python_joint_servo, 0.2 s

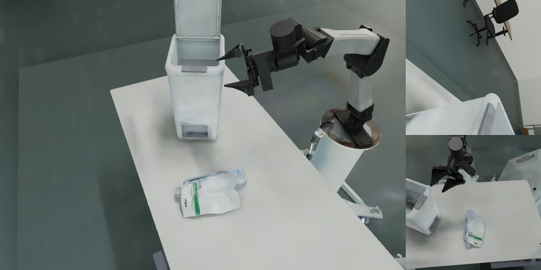R joints 13 115 126 -32 22 -58, 563 26 366, 93 -18 -33, 22 -45 86, 74. Camera 742 694 842, -11 -67 -73, -98 17 0
arm.servo_j([0.222, 2.011, 2.207, -0.566, 0.389, -1.014])
arm.gripper.move(0.074)

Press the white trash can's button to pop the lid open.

arm.servo_j([0.256, 1.952, 2.134, -0.541, 0.444, -0.988])
